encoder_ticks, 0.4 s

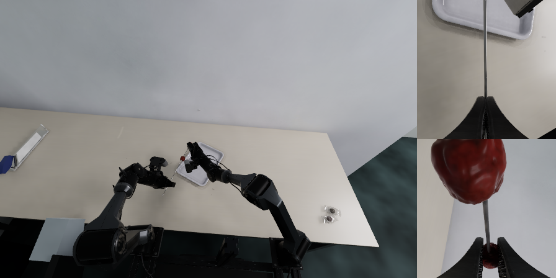R joints 49 136 -87 14 -39 -102, 438 168 145, 75 66 -7, 4 6 100, 12. L joints 8 68 -36 -31 57 37, 216 237 141, 25 -39 -89, -28 -91 32, 1. Camera -116 30 919, 62 4 -79, 7 -100 1
2604,3593,1063,2202,1599,885,12,2133,2824,1633,1693,2691,2474,1

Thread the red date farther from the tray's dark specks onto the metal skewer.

2610,3591,1069,2210,1594,879,7,2133,2824,1633,1693,2691,2474,0
